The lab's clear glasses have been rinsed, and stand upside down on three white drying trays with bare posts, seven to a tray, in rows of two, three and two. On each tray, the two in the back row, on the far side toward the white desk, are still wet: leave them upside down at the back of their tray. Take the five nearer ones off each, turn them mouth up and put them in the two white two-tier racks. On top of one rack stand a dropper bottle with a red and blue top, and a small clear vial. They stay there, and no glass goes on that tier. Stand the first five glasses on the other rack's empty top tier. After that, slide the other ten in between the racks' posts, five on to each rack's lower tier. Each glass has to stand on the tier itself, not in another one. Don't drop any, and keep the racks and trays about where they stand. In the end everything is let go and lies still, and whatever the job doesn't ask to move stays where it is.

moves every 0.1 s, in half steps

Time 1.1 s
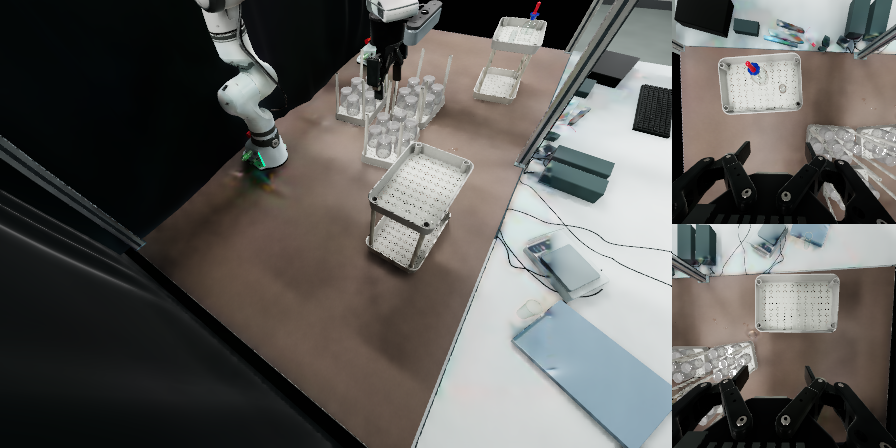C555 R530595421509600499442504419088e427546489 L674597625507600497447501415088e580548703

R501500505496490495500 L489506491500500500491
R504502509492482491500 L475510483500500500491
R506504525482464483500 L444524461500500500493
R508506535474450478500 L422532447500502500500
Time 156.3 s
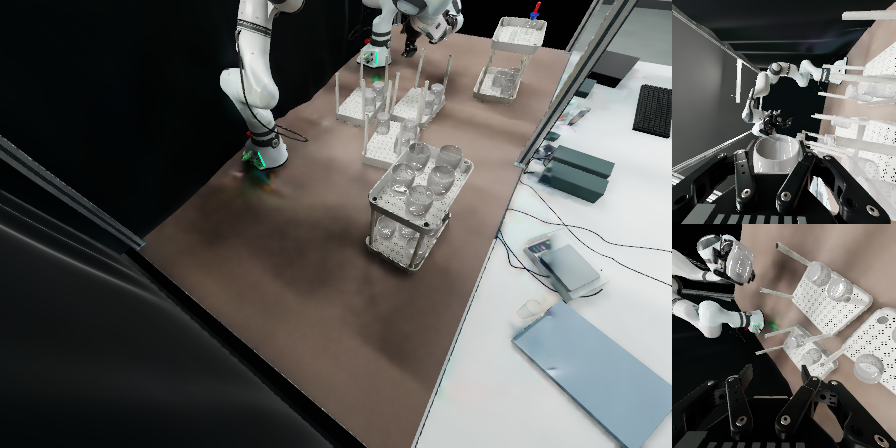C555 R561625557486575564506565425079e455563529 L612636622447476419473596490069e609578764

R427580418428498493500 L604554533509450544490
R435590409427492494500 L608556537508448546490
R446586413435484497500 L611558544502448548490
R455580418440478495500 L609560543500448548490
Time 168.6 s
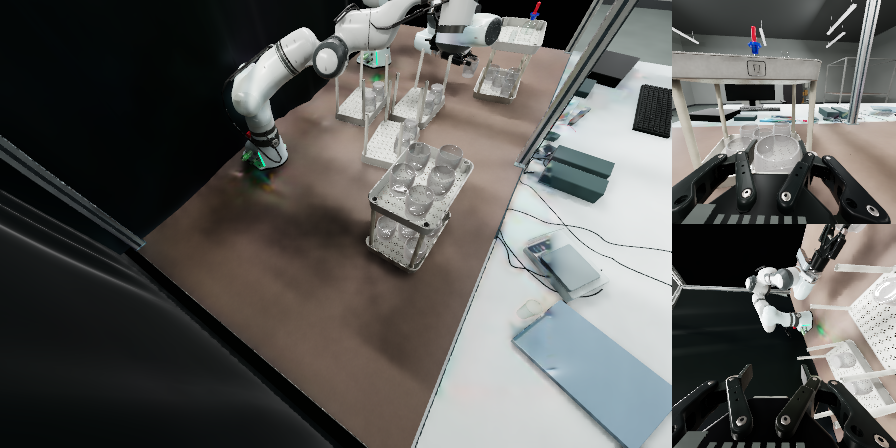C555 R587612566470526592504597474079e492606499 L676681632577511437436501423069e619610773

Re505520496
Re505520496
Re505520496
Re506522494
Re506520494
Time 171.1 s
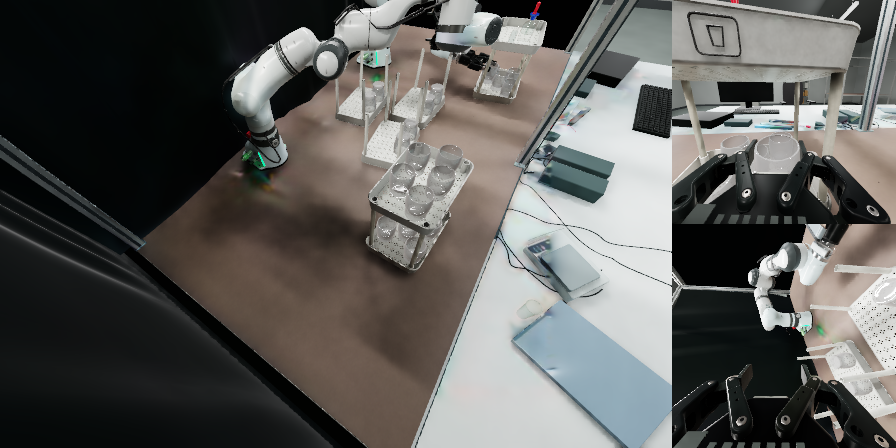C555 R587612566470526592504597474079e492606498 L696682615577510437436500423069e631618759

Re504524493 L508542491
Re504524493 L498548499
Re505524491 L500544500
Re505524491 L503536499
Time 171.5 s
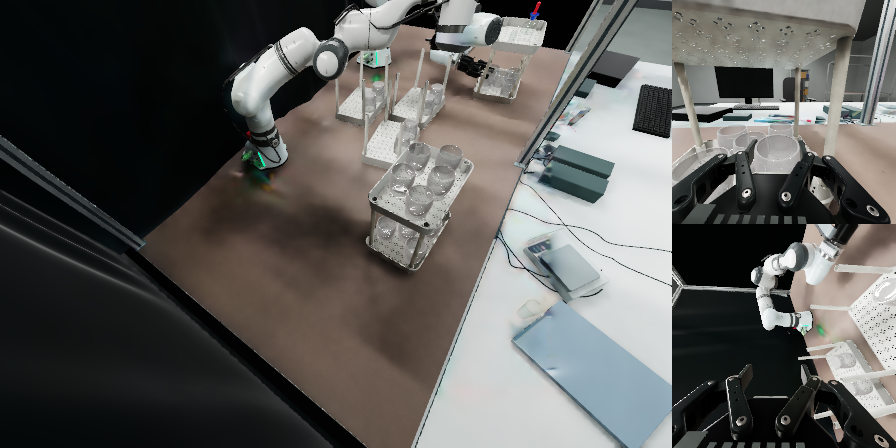C555 R587612566470526592504597474079e492606498 L697692615577511437436500423069e633623757

Re505524491 L502532497
Re505522491 L500516496
Re504522493 L501506498
Re506522494 L501500498500500500514
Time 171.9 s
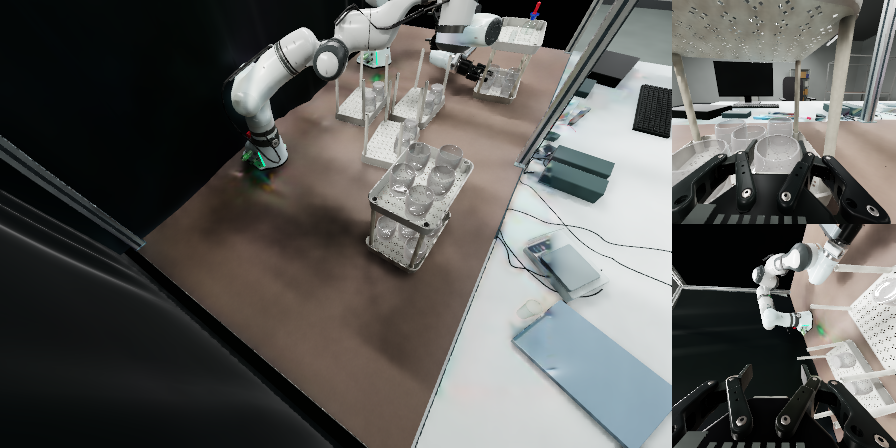C555 R587612566470526592504597474079e492606498 L697695615577511437436500423069e633625755

Re506524494 L501502498500500500512
Re506524494 L492496507500500500512
Re505524491 L482492515500500500506e496476507
Re505524491 L458482536e482466531
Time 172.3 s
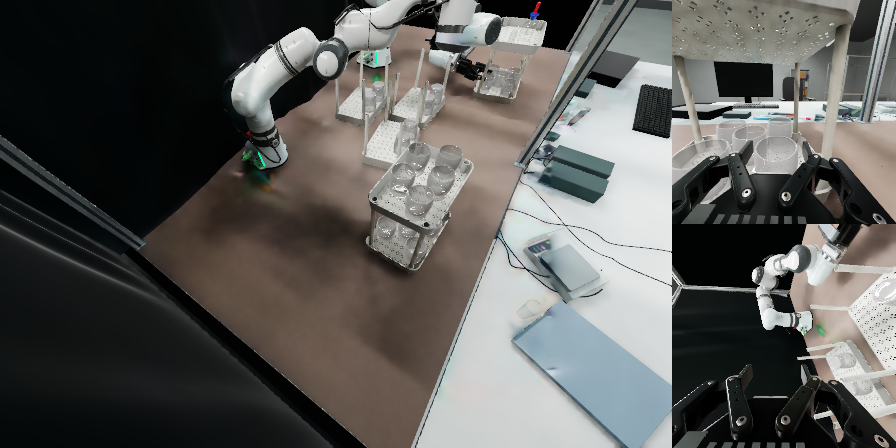C555 R587612566470526592504597474079e492606498 L694693616576511436436500423081e632623758

Re505524491 L440474551
Re504522493 L425468565
Re506522494 L424466571
Re506522494 L428468564
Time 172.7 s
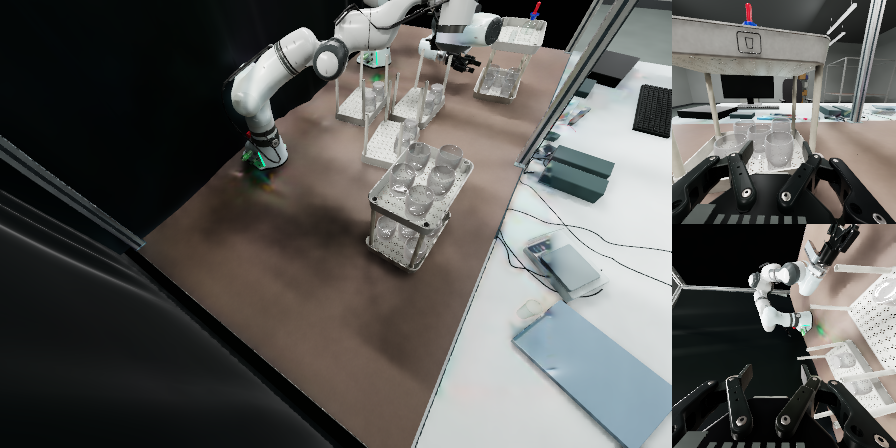C555 R587612566470526592504597474079e492606498 L680687628576510436436500423081e624616769

Re504522493 L433470556
Re505524491 L453482537
Re505524491 L470490527e470492527
Re505524491 L489498510e488504512
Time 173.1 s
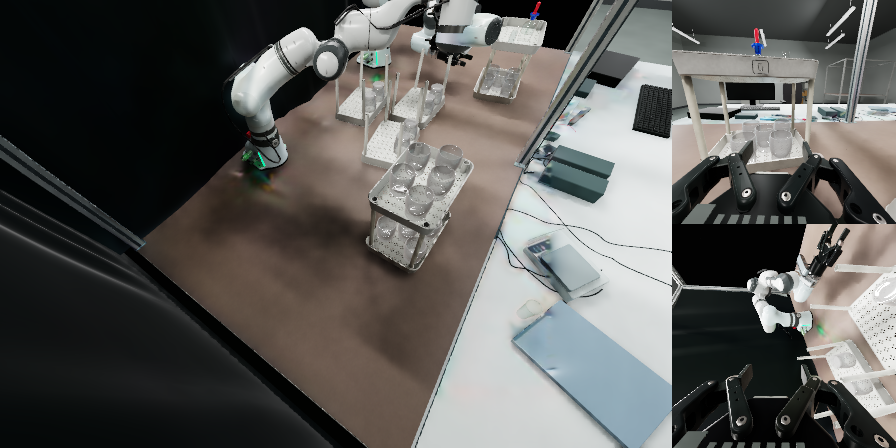C555 R587612566470526592504597474079e492606498 L672683636577510436436500423081e616612777

Re504522493 L497502501
Re506522494 L498504499
Re506522494 L500506500
Re506522494 L500506500
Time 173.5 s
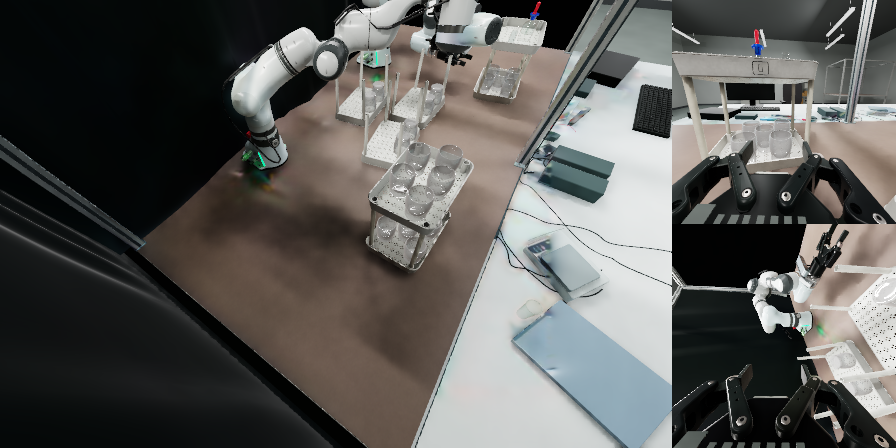C555 R587612566470526592504597474079e492606498 L671682636577510436436500423081e615612778

Re504524493 L500506500
Re505524491 L500504500
Re505524491
Re505524491
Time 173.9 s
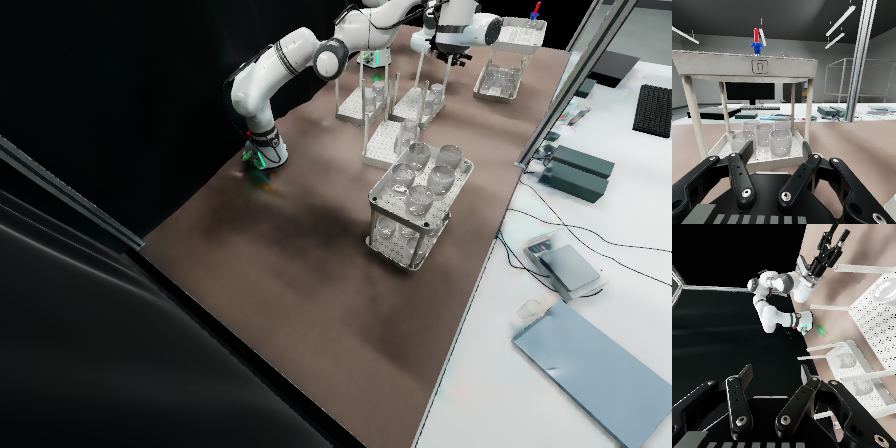C555 R587612566470526592504597474079e492606498 L671683636577510436436500423081e616612777

Re505524491
Re504522493
Re504522493
Re506524494
Re506524494
Re506524494
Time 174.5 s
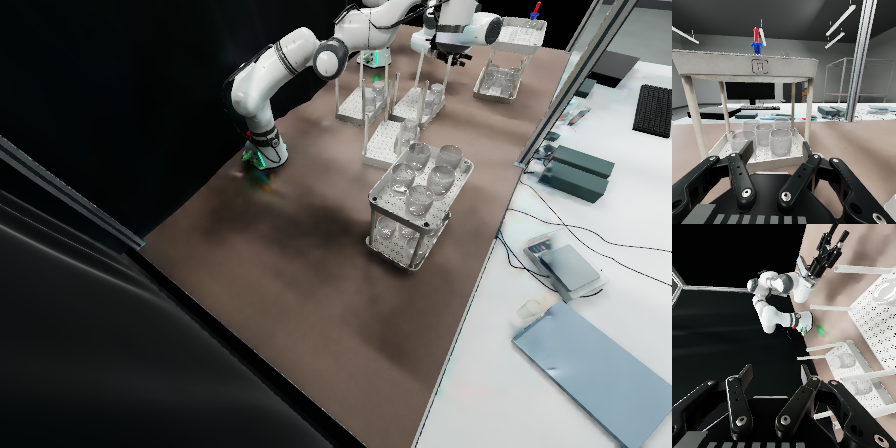C555 R587611566470526592504597474079e492606498 L671683636577511436436500423081e616612777

Re505524491
Re505524491
Re505524491
Re504522493
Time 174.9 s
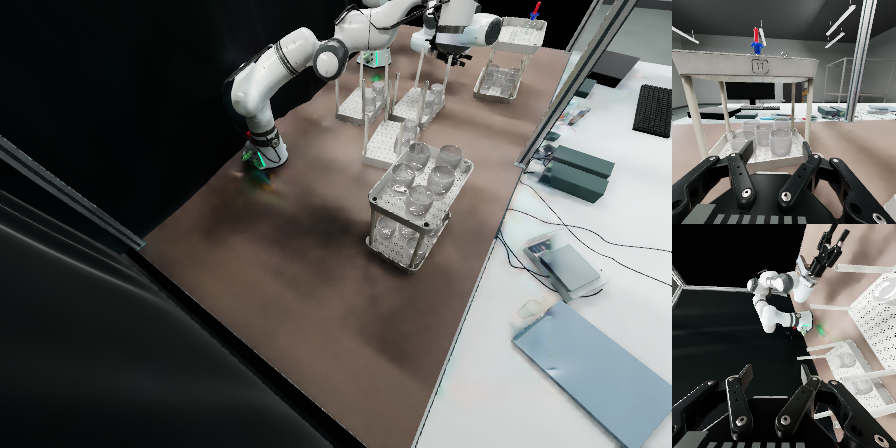C555 R587612566470526592504597474079e492606498 L671683636577511437436500423081e616612777

Re506522494
Re506522494
Re504524493
Re505524491
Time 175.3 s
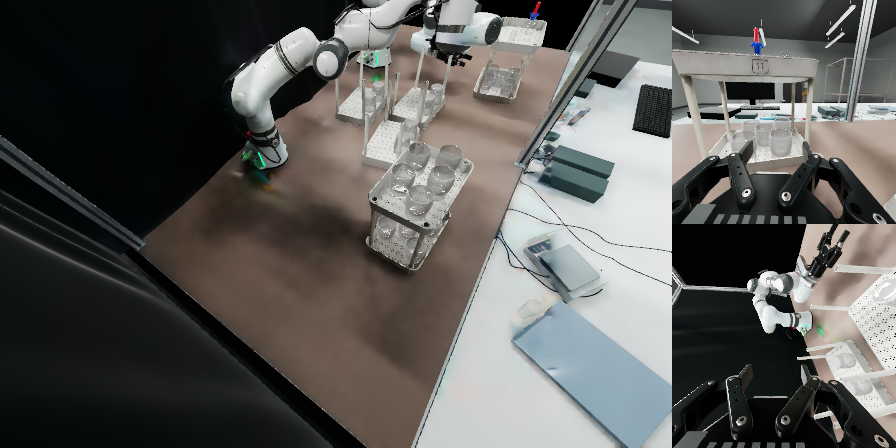C555 R587611566470526592504597474079e492606498 L671683636577511436436500423081e616612777

Re505524491
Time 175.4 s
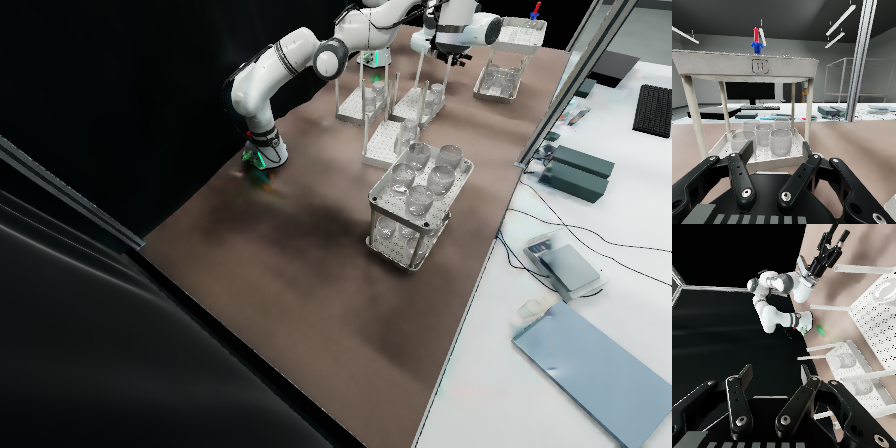C555 R587611566470526592504597474079e492606498 L671683636577511436436500423081e616612777

done
